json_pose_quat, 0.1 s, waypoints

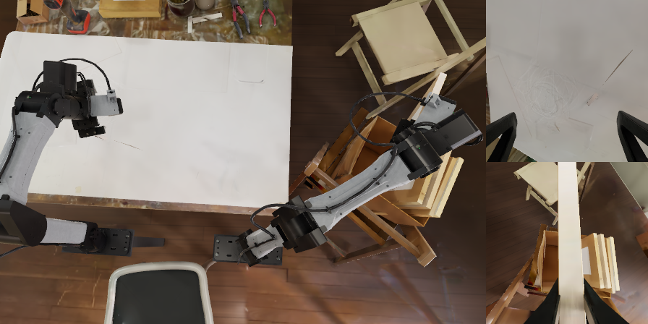R 302 -620 296, 52 -39 -76, -41 -89 18, 16. L 361 218 185, 36 -1 -93, -91 -24 -34, 98. Camera 20 -223 1039, 24 2 -97, 6 -100 -1
{"right": {"position": [0.302, -0.620, 0.296], "rotation": [0.154, 0.922, -0.173, 0.311], "gripper": 0.016}, "left": {"position": [0.361, 0.218, 0.185], "rotation": [0.108, -0.775, 0.605, -0.146], "gripper": 0.098}}

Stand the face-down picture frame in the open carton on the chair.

{"right": {"position": [0.301, -0.621, 0.284], "rotation": [0.148, 0.922, -0.175, 0.313], "gripper": 0.000}, "left": {"position": [0.362, 0.218, 0.185], "rotation": [0.106, -0.775, 0.606, -0.143]}}
